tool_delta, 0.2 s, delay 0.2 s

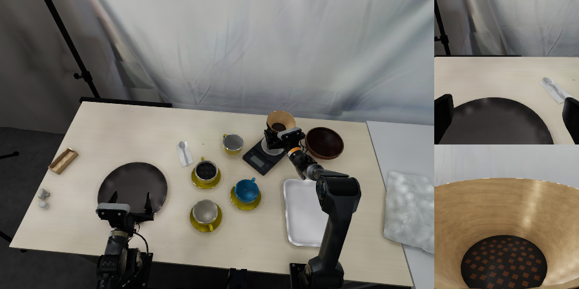R 266 875 665, -34 18 92, 94 -1 35, 100. L -270 827 345, -1 14 99, 100 6 1, 100. Camera 1023, 1 83 56, 100 -2 0

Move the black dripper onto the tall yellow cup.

R498500500500499501500
